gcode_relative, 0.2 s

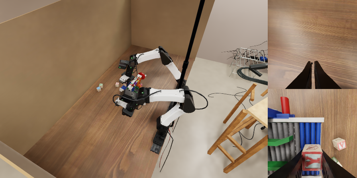R 438 -20 98, 18 22 -96, 98 -7 17, 29. L 260 328 202, 49 8 -87, 15 -99 0, 4. Camera -65 832 1046, 31 -62 -72, -90 -44 0

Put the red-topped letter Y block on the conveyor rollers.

T1 G91 G1 X0.0 Y0.0 Z0.0 A0.0 B0.0 C0.0 S0.0
T2 G91 G1 X0.0 Y0.0 Z0.0 A0.0 B0.0 C0.0 S40.2
